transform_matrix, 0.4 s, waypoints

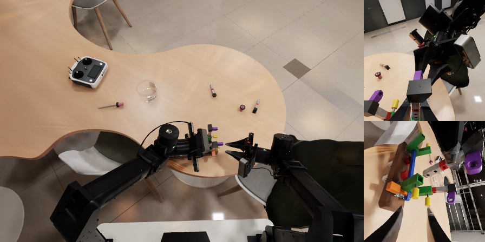R 324 -180 134, 36 89 -27, 54 4 84, 30. L 318 -109 188, 14 -96 -26, -98 -9 -20, 10. Camera 48 6 877, 48 -1 -88, -3 -100 -1
right matrix: -0.761 0.537 0.363 0.324 0.454 0.041 0.890 -0.180 0.463 0.843 -0.275 0.134; gripper: 0.030
left matrix: -0.167 -0.976 0.141 0.318 -0.282 -0.090 -0.955 -0.109 0.945 -0.200 -0.260 0.188; gripper: 0.010

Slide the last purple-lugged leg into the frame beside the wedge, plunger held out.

right matrix: -0.766 0.536 0.355 0.334 0.441 0.037 0.897 -0.146 0.467 0.844 -0.265 0.123; gripper: 0.031
left matrix: -0.179 -0.974 0.137 0.319 -0.265 -0.086 -0.960 -0.111 0.948 -0.208 -0.243 0.192; gripper: 0.000
